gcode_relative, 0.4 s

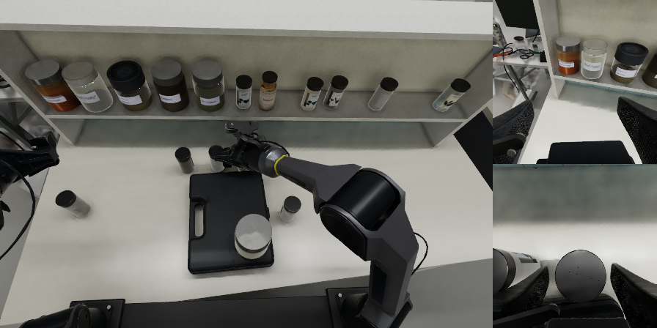R 410 -55 69, 48 -2 -88, -2 -100 2, 70. L 297 374 309, 88 22 -42, 24 -97 0, 99. Camera 14 -21 694, 51 -5 -86, -5 -100 3

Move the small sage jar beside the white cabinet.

T1 G91 G1 X2.0 Y0.3 Z-3.4 A-0.2 B0.0 C-0.1 S30.2
T2 G91 G1 X0.0 Y0.0 Z0.0 A0.0 B0.0 C0.0 S99.3
